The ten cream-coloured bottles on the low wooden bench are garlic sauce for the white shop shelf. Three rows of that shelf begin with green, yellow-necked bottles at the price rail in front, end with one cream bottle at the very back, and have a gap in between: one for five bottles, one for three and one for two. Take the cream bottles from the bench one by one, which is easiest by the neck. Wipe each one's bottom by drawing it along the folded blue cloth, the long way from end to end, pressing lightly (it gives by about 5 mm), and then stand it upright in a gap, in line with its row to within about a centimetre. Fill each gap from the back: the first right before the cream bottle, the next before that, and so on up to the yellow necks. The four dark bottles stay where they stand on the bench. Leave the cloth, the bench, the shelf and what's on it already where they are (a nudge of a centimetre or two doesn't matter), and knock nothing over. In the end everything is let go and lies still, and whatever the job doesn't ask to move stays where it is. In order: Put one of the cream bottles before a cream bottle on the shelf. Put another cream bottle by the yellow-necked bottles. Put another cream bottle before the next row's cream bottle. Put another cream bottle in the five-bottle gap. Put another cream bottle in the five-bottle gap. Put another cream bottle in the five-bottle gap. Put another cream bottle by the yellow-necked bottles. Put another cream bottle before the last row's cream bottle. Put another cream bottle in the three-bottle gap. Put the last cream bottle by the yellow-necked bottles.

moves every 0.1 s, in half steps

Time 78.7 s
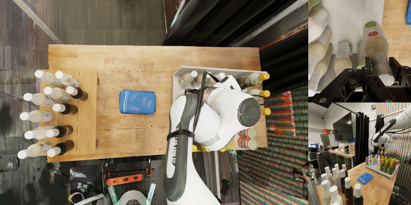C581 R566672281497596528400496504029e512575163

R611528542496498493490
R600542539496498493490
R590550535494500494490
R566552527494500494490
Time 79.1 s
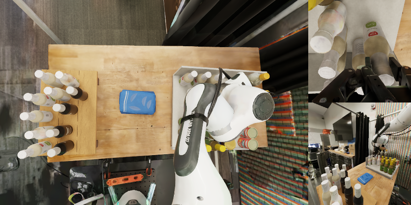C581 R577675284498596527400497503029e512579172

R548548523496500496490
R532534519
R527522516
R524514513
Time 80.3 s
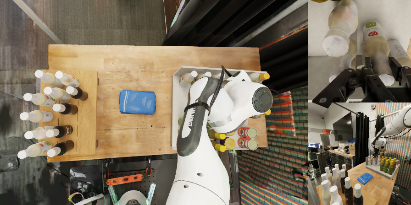C581 R583682287500597525400499503029e513583180

R499508501
R499508499
R501506499
R501504499501500499523
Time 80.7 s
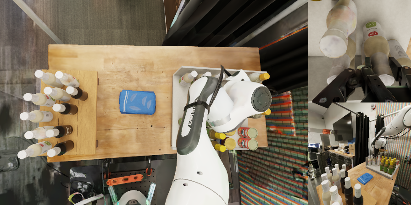C581 R583683287499597525400498503029e513583181

R501502499501500499523
R501502499501500499523
R501502496501500499517
R500486494501500499508
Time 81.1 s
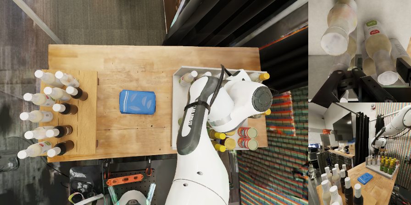C581 R583682288499597525400499503053e513583181

R500466494
R497444494
R497426491
R496418484
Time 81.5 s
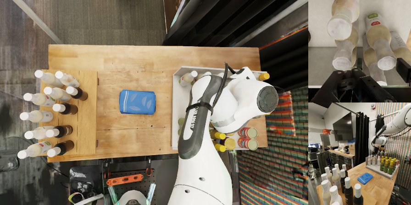C581 R584675290500596529400500502053e513582179

R494416480493502501500
R495442477493504501500
R495466477491504503500
R495490477490504501500
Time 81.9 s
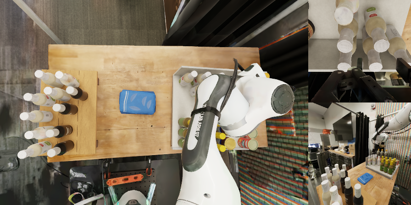C581 R584666290500595530400500502053e513580175

R495502477490504501500
R494504480490504501500
R494504480492504500500
R496502484493502501500
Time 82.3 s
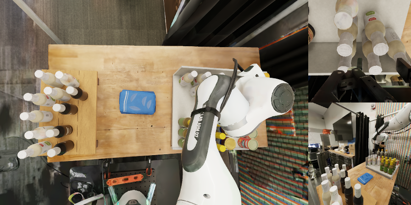C581 R583667288500596527400499503053e513580175

R496498490
R496496493
R497496497
R497496500
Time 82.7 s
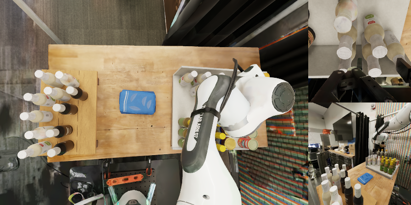C581 R583666287500597525400499503053e513580175

hold
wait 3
R486502506e496498499
R446500525500498500500e490498499
R384500553497494500500e480498500
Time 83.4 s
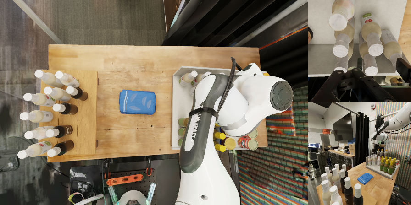C581 R580666289499597525400499503053e512580175

R311496576496490501500e469496500
R242492592494486503500e459496498
R300494568497490503500e469496497
R272488559497488503500e466496494
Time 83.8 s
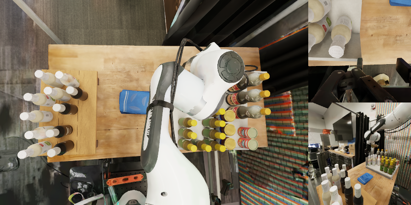C581 R546665301497597522400498496053e507579175

R239480546497486500500e462494490
R299482530499490499500e472496491
R247474519500488500500e463494486
R214470501501486499500e459494481
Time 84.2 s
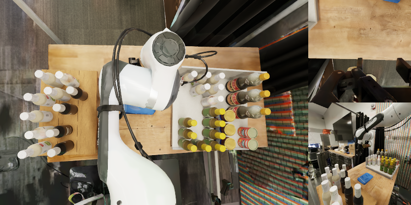C581 R509662306496598521401498489053e501579173

R282476496501490499500e469496486
R253470477501488499500e465494481
R249466459504488499500e465494479
R232462442504486499500e465494476
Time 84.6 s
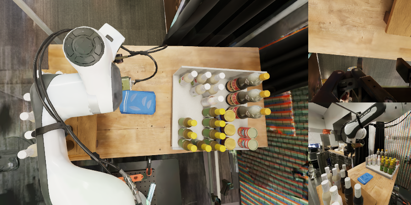C581 R469658302495597522401499483053e495578171

R304470452504490499500e475496483
R329474446504492499500e477496483
R372478452503494500500e483498486
R401484463e487498490
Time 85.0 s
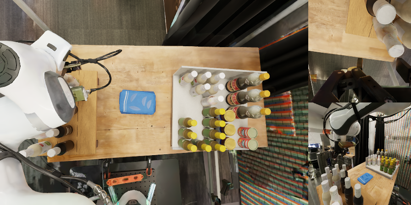C581 R441653294495597524402500478053e491577167

R437490476e493500496
R470496490
R492500500
hold
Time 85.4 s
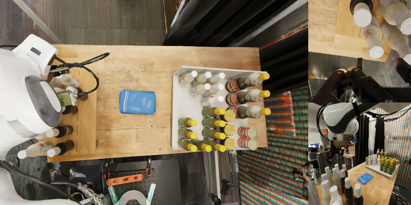C581 R436652292494597525402500478053e491577167

hold
R496502501
R496502501
R496502501
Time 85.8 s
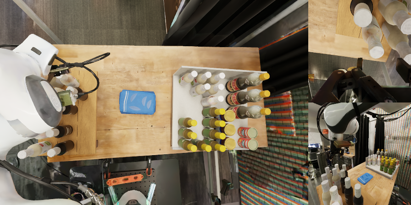C581 R436652292494597524402500478053e491577167

R497502503
R499502504
R499502504
R500502503
hold
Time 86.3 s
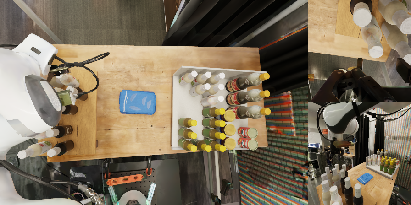C581 R435652292494597524403500478053e491577167

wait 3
R500516500
R500534500
R500556500
R500574500
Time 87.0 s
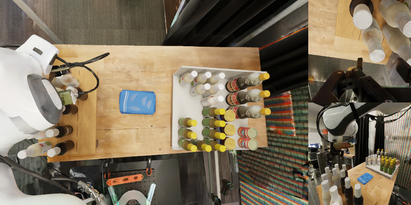C581 R435657292495597522403500478053e490578169

R500574500
R500570500507498501500
R500552500507500501500
R501538499507500504500
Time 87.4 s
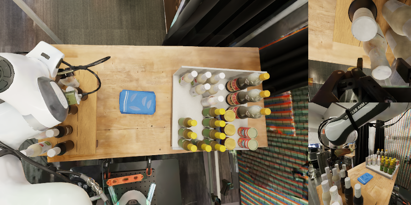C581 R435666292496597522403501477053e489579171

R500522497507500504494
R500512497507500504494
R500506497506500503490
R500504497506500503495
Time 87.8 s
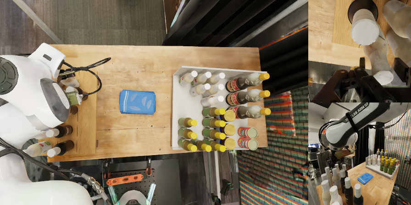C581 R435668292495597523403501477044e489579171

R500504497506500503491
R501504496506500503495
R503502494503502503460
R504498493501502501464
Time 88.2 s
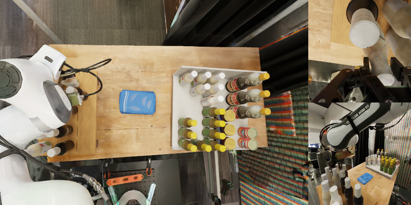C581 R435669293494597525403500476033e489579171

R504494493500502500466
R503496494500502500469
R506480500500502500469
R510464504500502500469
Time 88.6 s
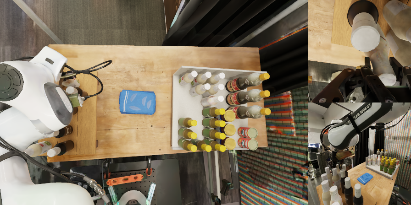C581 R435669292494597525403500477031e490578170

R528452514
R548444520500504500490
R569450519497508500490
R583460516496510499490
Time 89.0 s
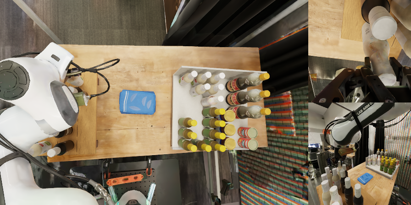C581 R443663294495596527402500481031e492577167

R586476502494510500490
R585490486494510500490
R582502469494510500490
R581508457496510501490
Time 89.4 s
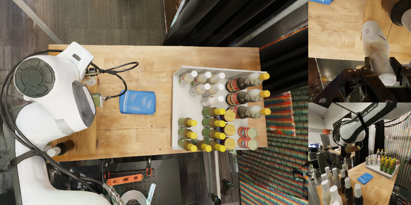C581 R456662294498596526401501488031e495576164

R578512454496510501490
R578514454499510501490
R572522457501512501490
R571530458503512503490
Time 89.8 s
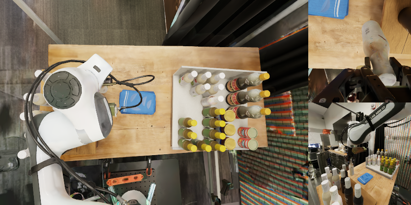C581 R468666287499597524400501494031e499574158

R567538459503512503490
R564544459503514500490
R560548461503514500490
R554550464503514500490
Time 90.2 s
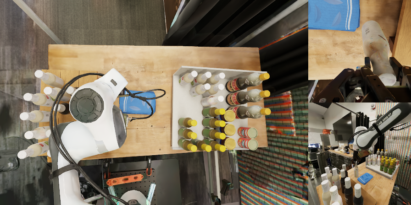C581 R478675280500597524400500501031e501573154

R538534476503510500490
R533530482503506500490
R527524490
R526524492
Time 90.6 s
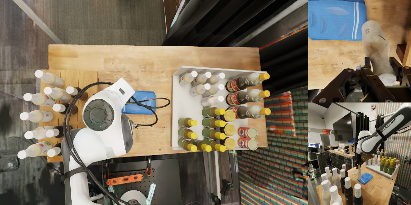C581 R483681276501597524400500504031e502572153

R524520496
R518518499
R514512503
R511510506
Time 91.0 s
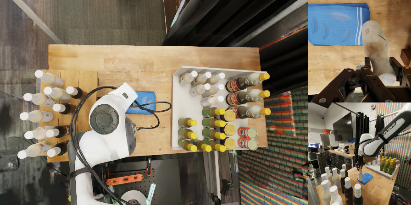C581 R485686274501597524400500505031e502572153

R511508509
R513510510
R513510513
R513508513
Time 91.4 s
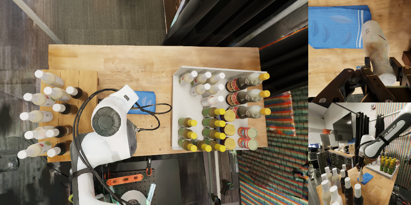C581 R486688273501597525400499505031e503572153

R510504516
R508500517
R507498518
R506496520
R506496520
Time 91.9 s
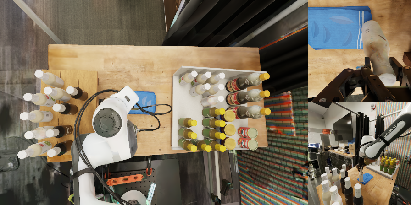C581 R486688272501597525400500505031e503572153

R507498518
R506498517
R503498514
R500498511
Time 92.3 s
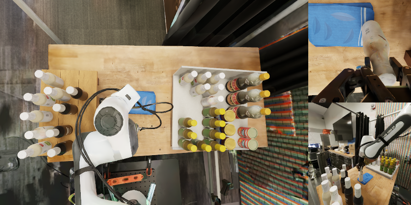C581 R487688274501597526400500504031e503572153

R499500507
hold
hold
R499500496
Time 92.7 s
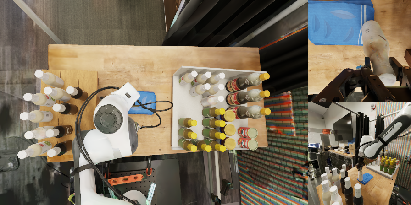C581 R487688275501597526400500504031e502573155

R499498496
R499498496
R499498496
R499498496
R499498496
R499498496
R499498496
R500510497
R500520500500502503490
R508526500
R517532500
R540526500
R559520500
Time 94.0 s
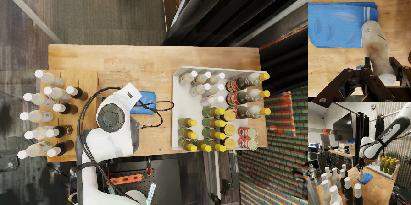C581 R490691275502597524400501504031e502573156

R575514499503500506490
R582510498503500506490
R583510494
R584510491
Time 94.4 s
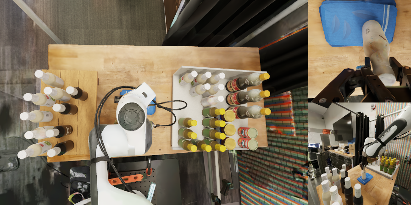C581 R502691276501597525400500504031e504573156

R581510488
R581510488
R581510485
R581510485
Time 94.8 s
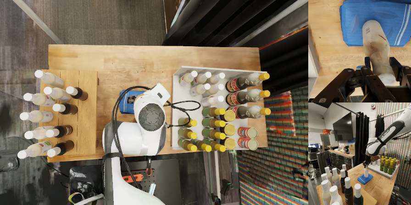C581 R515691275501597525400500504031e506573156

R579510486
R579508486
R571508489
R561508491
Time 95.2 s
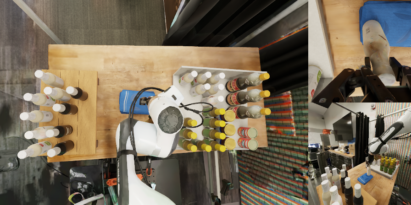C581 R525691274501597525400500504031e507573156

R550490493
R540470497
R547454499
R557442498
